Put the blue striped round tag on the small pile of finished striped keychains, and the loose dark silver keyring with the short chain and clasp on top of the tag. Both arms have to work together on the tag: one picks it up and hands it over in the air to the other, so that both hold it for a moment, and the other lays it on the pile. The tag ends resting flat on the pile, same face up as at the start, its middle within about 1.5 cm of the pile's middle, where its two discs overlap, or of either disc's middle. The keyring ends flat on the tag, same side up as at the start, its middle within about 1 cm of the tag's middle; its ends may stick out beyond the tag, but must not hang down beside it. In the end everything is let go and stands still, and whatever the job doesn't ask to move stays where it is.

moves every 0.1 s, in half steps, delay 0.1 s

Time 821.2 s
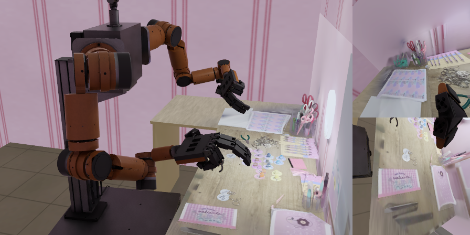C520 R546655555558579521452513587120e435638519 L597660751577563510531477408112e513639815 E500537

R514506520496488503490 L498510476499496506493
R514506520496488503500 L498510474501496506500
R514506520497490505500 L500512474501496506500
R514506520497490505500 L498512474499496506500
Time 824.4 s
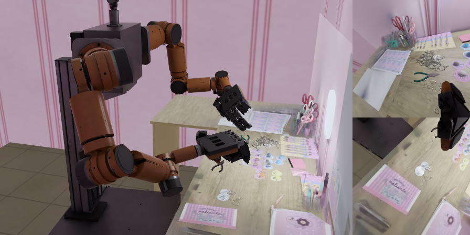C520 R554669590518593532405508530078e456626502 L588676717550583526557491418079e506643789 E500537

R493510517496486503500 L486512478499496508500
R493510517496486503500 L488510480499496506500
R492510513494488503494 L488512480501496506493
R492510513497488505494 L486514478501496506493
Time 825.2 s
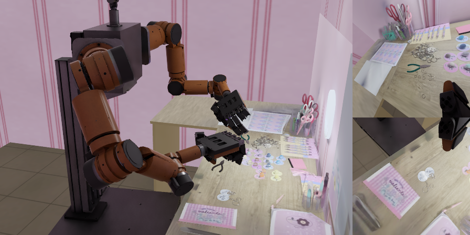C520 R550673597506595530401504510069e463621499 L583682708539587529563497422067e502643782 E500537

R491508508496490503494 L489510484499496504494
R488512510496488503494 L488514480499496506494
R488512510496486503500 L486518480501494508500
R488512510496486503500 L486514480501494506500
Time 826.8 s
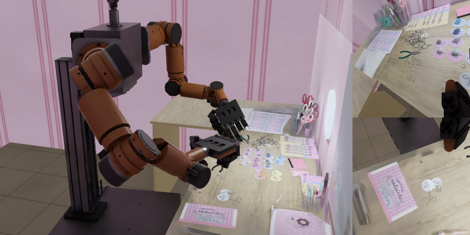C520 R541681603491597522402495482056e474613497 L575691697524591533570507429051e499643778 E500537

R494504503498494500495 L497504494e506500509
R496504503498494500500 L495504495498498502500e506500513
R496504503 L497504496
R496504503498496500500 L497506496
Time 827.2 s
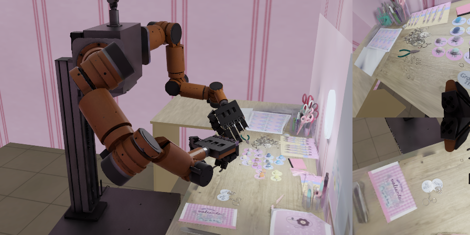C520 R540681604490597521403494478051e476612497 L574692696523592533571507430051e499643779 E500537

R494504503 L497504496
R496504501498496500500 L497502496500498502500
R496504501 L497504496
R498502500500498500500 L497502496e510500511
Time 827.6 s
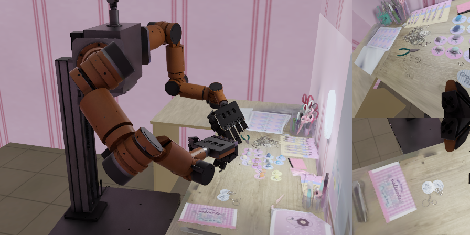C520 R539682604489597519403493476051e477611497 L573692695522592533571508430051e499643779 E500537

R496502503500498502500 L497502496e510500512
R498504502498496502500 L500504498
R498504502 L500504498500500502500
R498502500 L498502498
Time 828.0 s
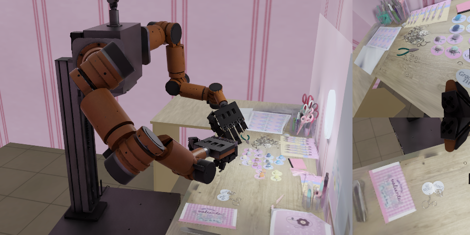C520 R538683605487597519404492474051e478610497 L573693695521592533571508430051e500643780 E500537

R496502501500498500500 L497502496
R496502503500496500500 L497502496500498502500
R496504503 L498504498
R496504501498498500500 L500502498
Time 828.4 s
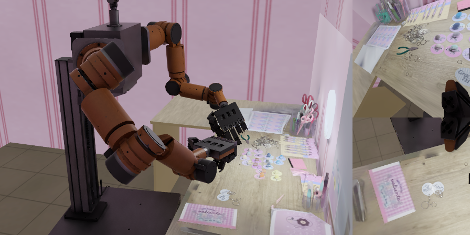C520 R537683605487597518404492472051e479610498 L573693694520592533572509431051e500643779 E500537

hold
Le506500509
Le506500509
hold
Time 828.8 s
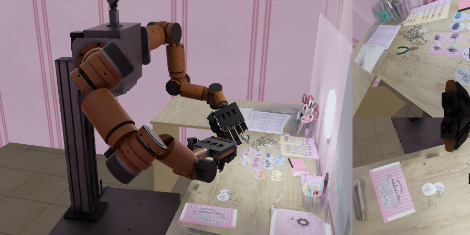C520 R537684605486598517405492471051e479610498 L573693694520592533572509431051e500643780 E500537

hold
hold
hold
hold
hold
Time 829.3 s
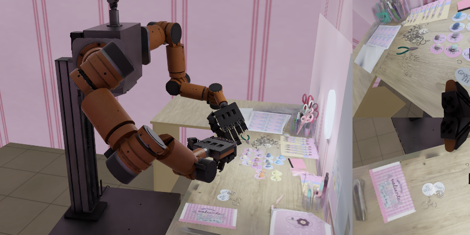C520 R537684605486598517405492471051e479610498 L573694694520592533572509431051e500643780 E500537

hold
L497512496
L497524494
L495524495
L495522497
L495520497
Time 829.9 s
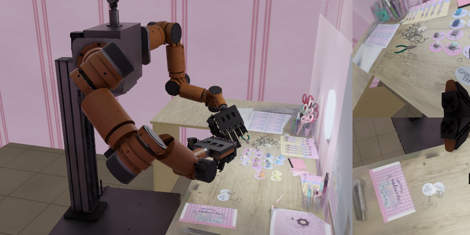C520 R537684605486598517405492471051e479610498 L572698693520592533572509431051e500643779 E500537

L495518497
L497516496
L497514496
L497514496e507500507
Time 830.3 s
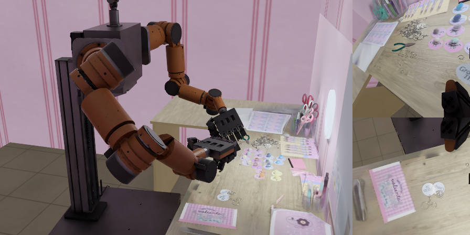C520 R537684605486598517405492471051e479610498 L572701692520592533572509431051e499643778 E500537

L497512496e510500509
L500510498
L500510498
L498508498
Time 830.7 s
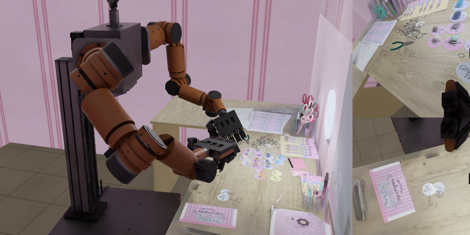C520 R537684605486598517405492471051e479610498 L571704692520592533572509431051e500643779 E500537

L498506500
L500506500
L500508500
L500506498
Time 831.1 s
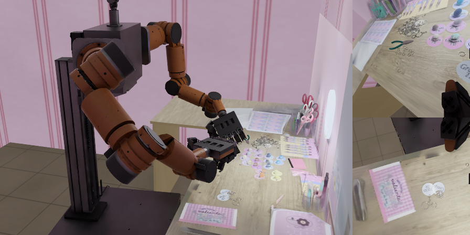C520 R537684605486598517405492471051e479610498 L571705692520592533572509431051e500643779 E500537

L498506498
L498506500e508500509
L500506500e510500511
L500506500
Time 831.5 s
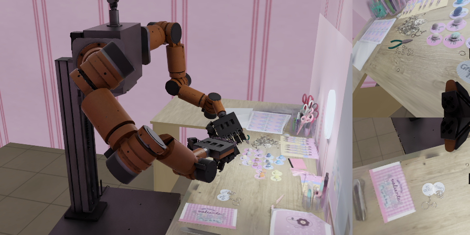C520 R537684605486598517405492471051e479610498 L571706691520592533572509431050e500642779 E500537

L500504500
L500504500
L498506500
L498506500
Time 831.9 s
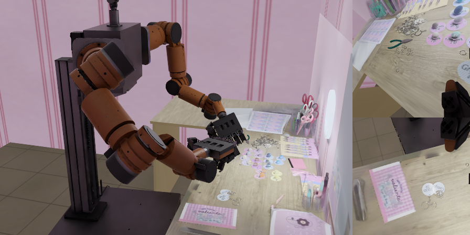C520 R537684605486598517405492471051e479610498 L571707691520592533572509431050e501642779 E500537

L500506500
L500506500
L500504500
hold
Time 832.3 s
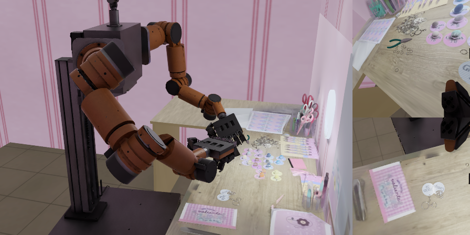C520 R537684605486598517405492471051e479610498 L571708691520592533572509431050e500642779 E500537

hold
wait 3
L498500500
L486500502
L474500504500502502500
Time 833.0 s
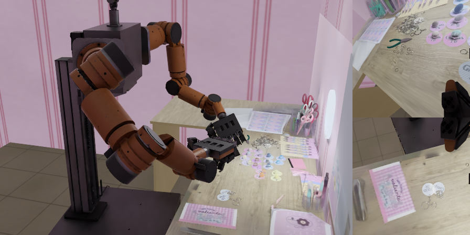C520 R537684605486598517405492471051e479610498 L571708691520592533572509431050e500642779 E500537

L470502503
L482502503
L480502503
L474500502
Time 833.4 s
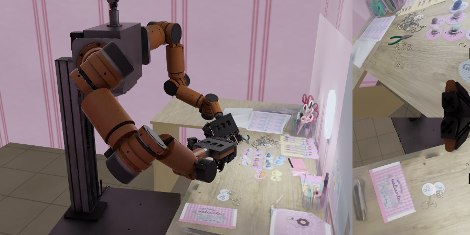C520 R537684605486598517405492471051e479610498 L566708692520592533571510430050e497643781 E500537

L472502503
L472502503
L476502502e491504518
L474502502500502500500e491504520
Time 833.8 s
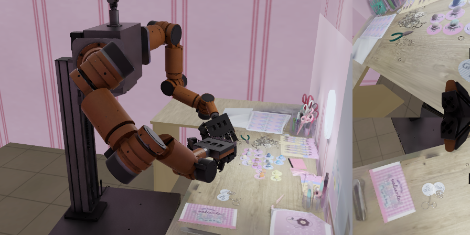C520 R537684605486598517405492471051e479610498 L560708692519592533571510431050e493644783 E500537

L472500503
L470502503
L472502503
L476502504
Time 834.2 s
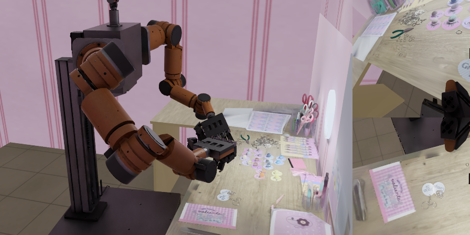C520 R537684605486598517405492471051e479610498 L555708693520592533571510430050e490645786 E500537

L478502504
L478500502500502500500
L480500501
L482502503
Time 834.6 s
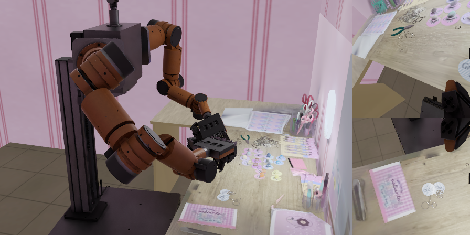C520 R537684605486598517405492471051e479610498 L550708693520592533570510429050e486645788 E500537

L484502503
L484500501e500500514
L486500500e502500514
L488502502
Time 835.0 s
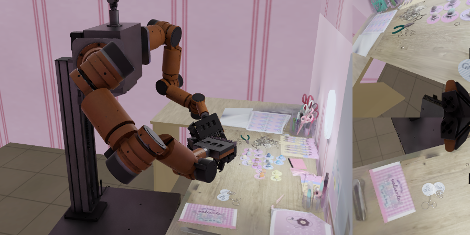C520 R537684605486598517405492471051e479610498 L547708693520592533570510429050e485645790 E500537

L492500501
L492500501
L490500502
L490502502
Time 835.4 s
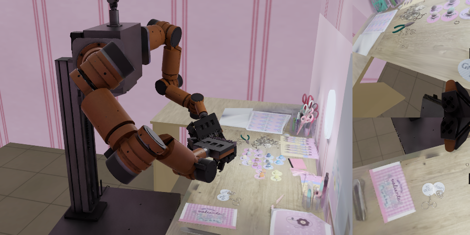C520 R537684605486598517405492471051e479610498 L545708694520592533570510429050e484645791 E500537

L492502501
L492500499500502500500
L494500499
L494500501
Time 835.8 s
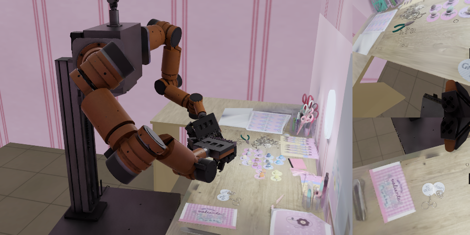C520 R537684605486598517405492471051e479610498 L544708694521592533570510429050e483645792 E500537

L494500501
L494500501
L494500501
L494502501e506500509
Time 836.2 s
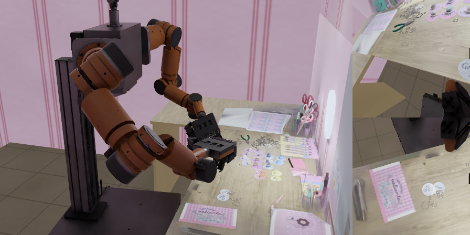C520 R537684605486598517405492471051e479610498 L543708694521592533569510429051e482645792 E500537

L496502501e508500509
L496500501
L494500501
L494500501
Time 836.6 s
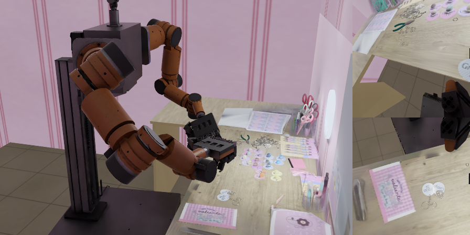C520 R537684605486598517405492471051e479610498 L542708694521592533569510429051e483645793 E500537

L494500501
hold
hold
hold
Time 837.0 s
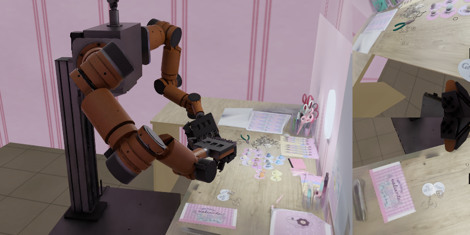C520 R537684605486598517405492471051e479610498 L541708694521592533569510429051e482645794 E500537

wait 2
L494500501
L490500502
L489502504
L487502504
L487500504
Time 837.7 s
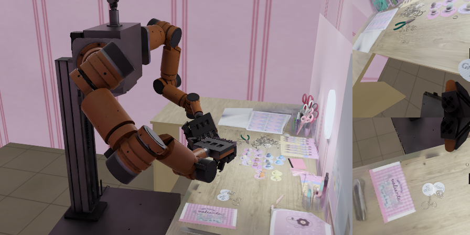C520 R537684605486598517405492471051e479610498 L539708695521592533569510429051e480645795 E500537

L487500504
L492502501
hold
L500486500
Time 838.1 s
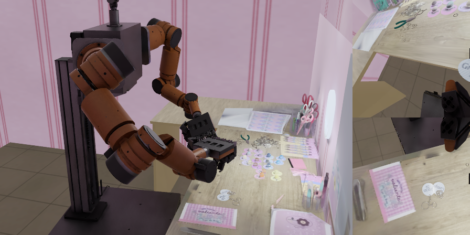C520 R537684605486598517405492471051e479610498 L537708695521592533569510429050e479645796 E500537

L500472500498502498500
L495478497491504483500
L487488494483504472500
L475496494482504475500
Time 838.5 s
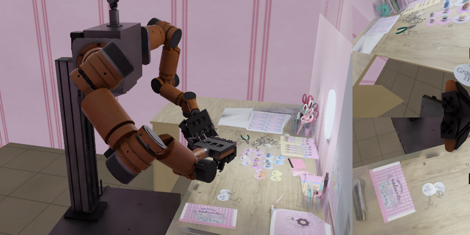C520 R537684605486598517405492471051e479610497 L537703694531591527568499427051e475645797 E500537

L475500494482502475500
L476500492480502475494
L478500492480502477494
L483500493482502475500e464488482
